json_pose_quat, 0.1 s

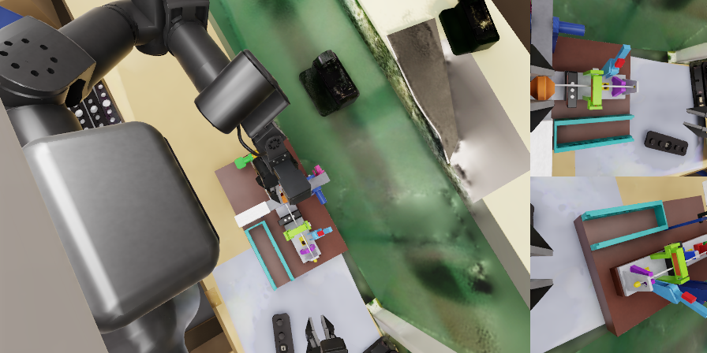R 199 -320 151, 19 56 -81, 94 -33 0, 23. L 274 -8 245, -2 -51 -86, -100 2 1, 23. Camera 192 -67 973, 8 16 -98, 88 -48 0
{"right": {"position": [0.199, -0.320, 0.151], "rotation": [0.181, -0.775, -0.550, -0.254], "gripper": 0.023}, "left": {"position": [0.274, -0.008, 0.245], "rotation": [0.191, 0.676, -0.688, 0.182], "gripper": 0.023}}

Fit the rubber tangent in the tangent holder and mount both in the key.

{"right": {"position": [0.198, -0.328, 0.149], "rotation": [0.176, -0.779, -0.546, -0.253], "gripper": 0.024}, "left": {"position": [0.279, -0.006, 0.246], "rotation": [0.186, 0.676, -0.689, 0.185], "gripper": 0.011}}
